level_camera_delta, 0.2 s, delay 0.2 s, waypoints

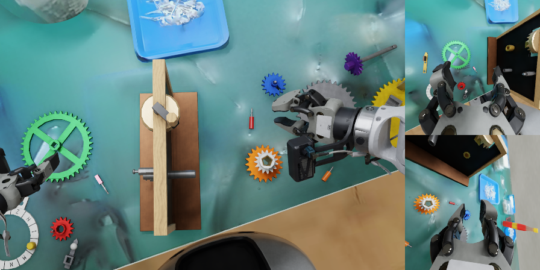R 139 739 178, -80 53 30, -16 -66 73, 33. L -296 714 85, 17 76 63, 97 -25 3, 85. Camera 946, 0 98 18, 100 0 0

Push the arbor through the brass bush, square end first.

R570520520463527478499 L501500500500500500501
